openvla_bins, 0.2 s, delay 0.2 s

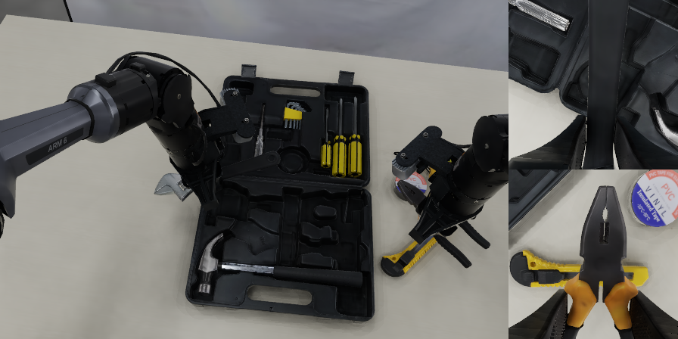R 266 68 701, 0 44 90, 75 -59 29, 43. L -67 9 714, 18 44 88, 31 82 -48, 20. Camera 715, 0 -53 -85

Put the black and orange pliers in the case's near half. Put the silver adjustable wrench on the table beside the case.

117 127 129 128 123 118 0 113 123 131 127 122 119 0
